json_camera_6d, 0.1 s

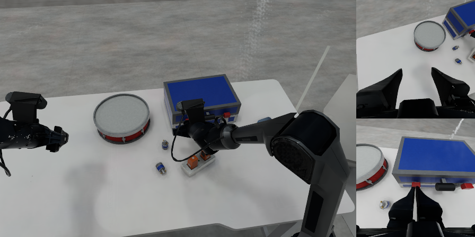R 40 19 833, -17 -16 97, 98 -15 15, 0. L -329 46 634, 5 9 99, 99 10 -6, 69. Camera 723, 2 -65 -76
{"right": {"position": [0.040, 0.019, 0.833], "rotation": [-0.119, -0.977, -0.177, 0.978, -0.147, 0.149], "gripper": 0.000}, "left": {"position": [-0.329, 0.046, 0.634], "rotation": [0.106, -0.990, 0.088, 0.993, 0.101, -0.063], "gripper": 0.069}}

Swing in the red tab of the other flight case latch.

{"right": {"position": [0.040, 0.021, 0.828], "rotation": [-0.130, -0.976, -0.172, 0.976, -0.157, 0.153], "gripper": 0.000}, "left": {"position": [-0.329, 0.046, 0.634], "rotation": [0.107, -0.990, 0.089, 0.993, 0.101, -0.063], "gripper": 0.070}}
